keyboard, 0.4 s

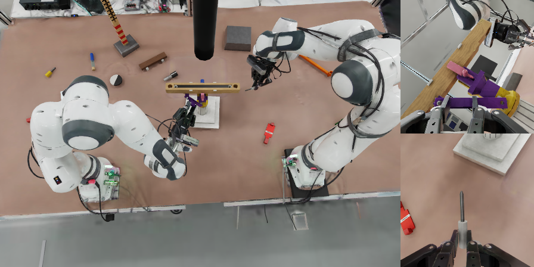R 287 1050 576, -20 91 -37, -54 22 81, 13. L -45 948 423, 41 -26 87, 54 84 -1, 34. Camera 1164, 0 96 29, 100 0 0

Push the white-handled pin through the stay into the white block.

R> a34 r23 s48 k19 e16 j7 x13 L> x34
